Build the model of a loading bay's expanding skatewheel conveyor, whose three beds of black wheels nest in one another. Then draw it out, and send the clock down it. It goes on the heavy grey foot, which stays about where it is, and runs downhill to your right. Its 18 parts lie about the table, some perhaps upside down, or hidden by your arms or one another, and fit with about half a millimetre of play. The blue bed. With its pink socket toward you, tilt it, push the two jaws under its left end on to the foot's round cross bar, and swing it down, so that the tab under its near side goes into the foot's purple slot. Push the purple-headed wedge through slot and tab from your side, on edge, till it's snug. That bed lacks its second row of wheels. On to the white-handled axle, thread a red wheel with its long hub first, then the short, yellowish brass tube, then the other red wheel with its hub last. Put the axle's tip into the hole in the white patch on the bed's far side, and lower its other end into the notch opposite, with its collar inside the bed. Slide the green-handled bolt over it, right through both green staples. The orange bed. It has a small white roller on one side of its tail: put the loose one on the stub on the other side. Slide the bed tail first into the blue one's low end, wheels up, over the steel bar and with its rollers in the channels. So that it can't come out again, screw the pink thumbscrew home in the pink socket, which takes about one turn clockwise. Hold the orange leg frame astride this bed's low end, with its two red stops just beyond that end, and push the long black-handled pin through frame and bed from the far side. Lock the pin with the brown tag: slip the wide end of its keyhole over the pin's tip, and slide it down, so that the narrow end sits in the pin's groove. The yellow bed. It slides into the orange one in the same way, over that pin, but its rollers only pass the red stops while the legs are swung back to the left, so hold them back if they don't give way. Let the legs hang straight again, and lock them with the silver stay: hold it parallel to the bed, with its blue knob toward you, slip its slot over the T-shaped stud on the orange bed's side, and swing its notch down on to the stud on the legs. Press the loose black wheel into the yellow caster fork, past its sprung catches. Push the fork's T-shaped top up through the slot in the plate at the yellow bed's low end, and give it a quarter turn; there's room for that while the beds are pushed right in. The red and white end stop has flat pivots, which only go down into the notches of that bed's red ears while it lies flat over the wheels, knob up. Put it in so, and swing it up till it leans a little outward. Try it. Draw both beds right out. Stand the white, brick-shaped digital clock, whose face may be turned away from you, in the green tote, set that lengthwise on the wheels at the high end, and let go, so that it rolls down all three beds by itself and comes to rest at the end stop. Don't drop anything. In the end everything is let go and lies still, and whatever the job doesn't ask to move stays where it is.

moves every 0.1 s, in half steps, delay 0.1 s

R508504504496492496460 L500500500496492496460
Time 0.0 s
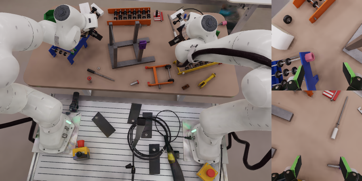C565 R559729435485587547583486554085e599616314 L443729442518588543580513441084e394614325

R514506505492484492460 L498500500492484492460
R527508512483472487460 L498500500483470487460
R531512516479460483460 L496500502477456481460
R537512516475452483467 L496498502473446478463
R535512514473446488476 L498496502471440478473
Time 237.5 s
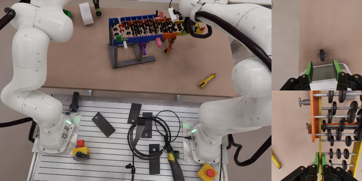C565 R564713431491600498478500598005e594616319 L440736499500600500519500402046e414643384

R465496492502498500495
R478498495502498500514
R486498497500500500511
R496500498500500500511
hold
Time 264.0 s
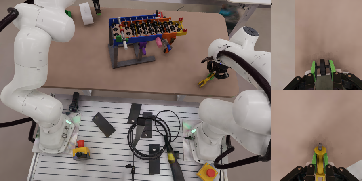C565 R605745384486598490560500420014e592620290 L441744498500600500519500402028e415645385

R435418516493538520490 L540416460
R413410521493548524490 L553410445500502496490
R403408522491556527490 L561410440502502494490
R405412519491554527490 L564412434502502494490
R413418519493550524490 L566414432500502494490
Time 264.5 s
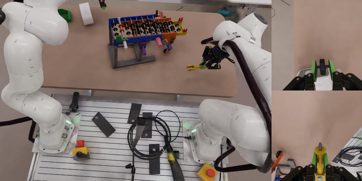C565 R582721389460591495517502401014e590624279 L456718485505600502516501401028e414632372

R429438514495538518490 L570420430500504494490
R436450510497528514490 L572424432502504492490
R454468507496516508490 L576432426501504490490
R464476506500506502490 L578434423499504490490
R478486503 L580444419499504490490
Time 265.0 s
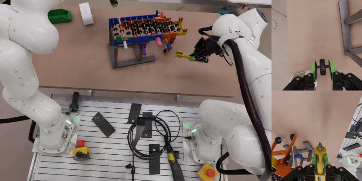C565 R568710391450586502494499400014e589628272 L476698466513599502512500401028e412623358

R484490503 L584448419501506490490
R494494500 L585458415501506488490
R498496502 L585464415501506488490
R500496502 L585476413499506488490
L589482409499506488490
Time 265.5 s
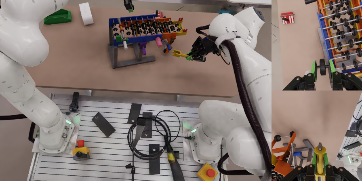C565 R566709392450587503494500400014e588628272 L499686443523597501506500400028e410619347

L589492407501508486490
L587500407501506486490
L583514405499506488490
L583522407499506488490
Re488502501 L581534409499506488490
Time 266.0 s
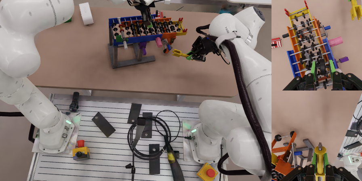C565 R566709392450587503494500400014e588628272 L520686420533595499499500400028e410617340

Re488502501 L575540412501506488490
L568544420500504492490
L560546428500502492490
L545542449500502494490
L534536462500502494490
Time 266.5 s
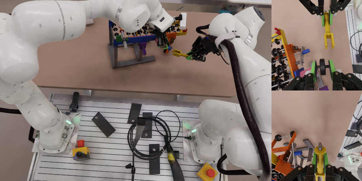C565 R565709392450587503494500400014e587628272 L538697398540592497494500400028e412617338

L521522477
L513514485
L506506496
hold
hold
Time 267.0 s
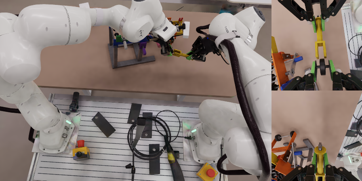C565 R566709392450587503494500400014e587628272 L542701393542591497493500400028e414617338

hold
R496504498
R492508494498500500490
R492506496
R496502498
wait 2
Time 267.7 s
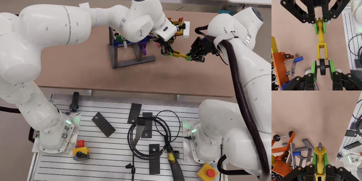C565 R564710391450587502494499400014e587628272 L542701394542591497493500400028e414618338

hold
R496500500
R494500500
R490498501
R488496501
R488496503
R488496503
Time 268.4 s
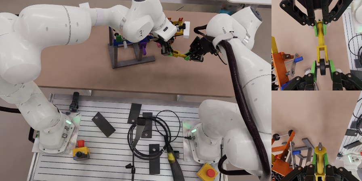C565 R563709391450587503494499400014e587628272 L542701394542591497493500400028e414618338

R488498501
R488498503
R488498501
R486496501
R494498500
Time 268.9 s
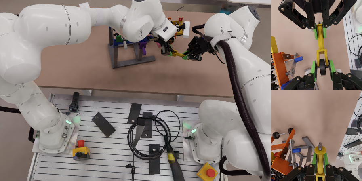C565 R560708392450587503493499400014e587628272 L542702394542591497493500400028e414618338

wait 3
R494500500
R492498500
R486498501
R482496501
R482496501
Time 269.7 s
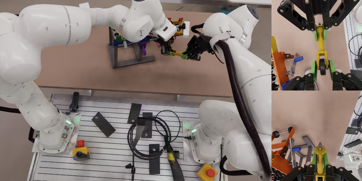C565 R559708392450587503493499400014e587628272 L542702394542591497493500400028e414618338

R486496501
R482494501
R478492501
R480492501 L504500498
R482494499 L508500498
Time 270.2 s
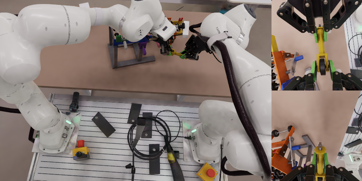C565 R557707392451587503493499400014e587628272 L541701394541591497493500400028e414617338

R486496499 L508500498
R490496499 L508500498
R498498498 L508500498
R504502498 L508500498
R510504497 L508502498
R512506497 L504502498
R508504500
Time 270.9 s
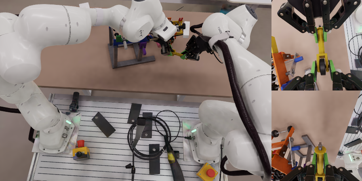C565 R558708392450586503493499400014e587628272 L543702394542591497493500400028e414618338

R504502500
R500500500
R498500500
hold
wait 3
L498500500502500500514
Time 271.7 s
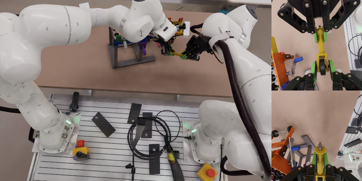C565 R558708392450586502494499400014e587628272 L543702393542591497493500400028e414618338

L498498500502500500510
L500500500500500500510
hold
L508506500
L514506499
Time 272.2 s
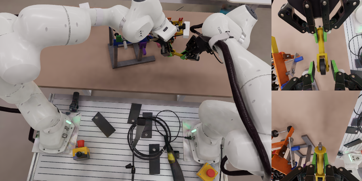C565 R558708392450587502494499400014e587628272 L543701393542591497493500400038e414618338

L522510499
L524512499
L520510501
L514506499
L506502500500500500462
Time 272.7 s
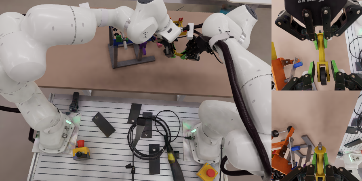C565 R558708392450587502494499400014e587628272 L547703393542591497493500400038e417619340

L504502500500500500462
L502504502500500500465
L502504502500500500475
L502504500500500500476
L500504500500500500476
L500504500
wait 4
L502504500
hold
hold
hold
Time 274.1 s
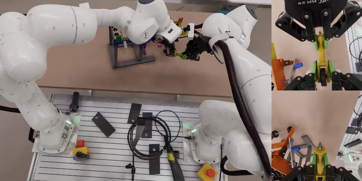C565 R558708392450587502494499400014e587628272 L548703393542591497493500400025e418619340

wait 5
R498496500500500500514
R498496500500500500514
R498498500500500500514
R502506498498500500507
R504510496490498501500 L500492500
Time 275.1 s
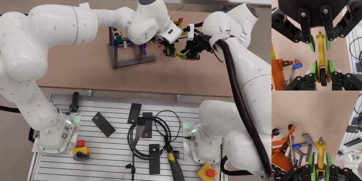C565 R558706392450586503494499400028e588627273 L548704393542591497493500400025e418619341

R500508496482494503500 L498496500
R500506500468490506500
R500506500460490508500
R500504502457488510500
R498504500459488510500
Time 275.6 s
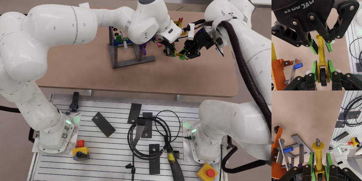C565 R556707391444580478502475403028e591620290 L548704393542591497493500400025e418619340

R498504498458488508500
R498502498458488508500
R498502498459488510500
R498502500461488510500
R500504500470490506500
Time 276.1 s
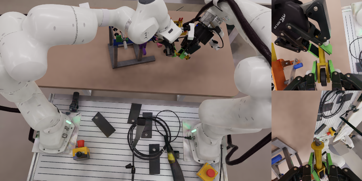C565 R554706390441559445516442420028e596616318 L548703393542591497493500400025e418619340

R500504500480492503500
R502504496492496500500
R502506494
R502508496500500498473
R502508496500500498473
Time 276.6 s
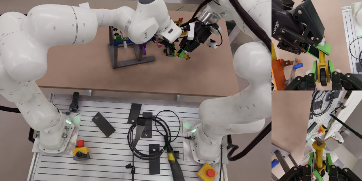C565 R554706391442550436522433429027e599617329 L548703393542591497493500400025e418619340

R502508496500500498475
R502508494500500498484
R502506494500500498486
R502506494500500498486
R502506496500500498486
R502506496
R502506496
R502506494
R504506494
R504506494
R504504496
